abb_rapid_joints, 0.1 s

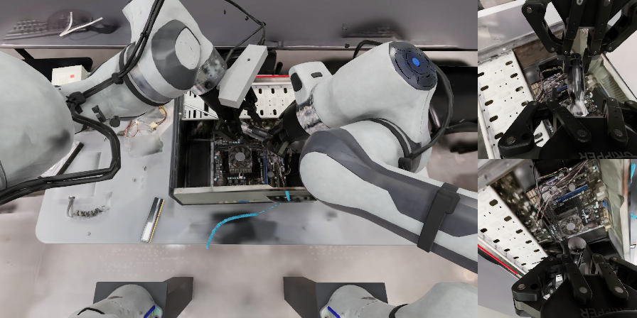R joints 59 -22 -34 -149 5 148 -46, 418 -62 247, 15 35 -93, -92 40 0, 27. L joints 12 5 -35 -123 -40 119 -68, 441 -17 242, -25 -55 -80, -91 41 1, 61. Camera 169 20 797, 33 -1 -94, 1 -100 1
T_ROB_R: MoveAbsJ [59.2,-21.5,-33.8,-149.0,5.3,147.6,-46.1], vmax, fine, tool0;
T_ROB_R: g_MoveTo 27.1;
T_ROB_L: MoveAbsJ [11.8,4.7,-35.2,-123.4,-39.8,118.7,-68.0], vmax, fine, tool0;
T_ROB_L: g_MoveTo 60.6;

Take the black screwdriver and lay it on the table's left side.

T_ROB_R: g_MoveTo 0.0;
T_ROB_L: MoveAbsJ [11.5,3.8,-35.3,-124.3,-42.3,119.5,-67.2], vmax, fine, tool0;
T_ROB_L: g_MoveTo 60.3;
